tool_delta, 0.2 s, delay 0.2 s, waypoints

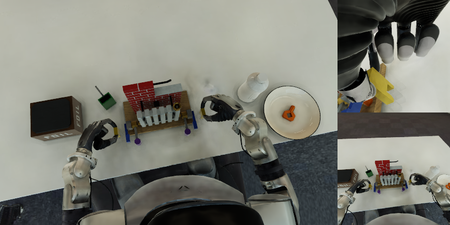R 110 663 196, -70 71 -12, 16 -1 -99, 21, tips -5 -73 136, -6 -108 136, 3 -76 82, 19 -75 79, 34 -83 75. L -163 661 133, 68 71 19, -26 -1 97, 22, tips -10 79 132, -12 114 131, 1 81 78, 15 83 79, 31 83 74. Camera 718, 0 96 28, 100 0 0

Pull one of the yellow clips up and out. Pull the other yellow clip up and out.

R511502512500498500483t500500500 L513496511502498500484t500500500
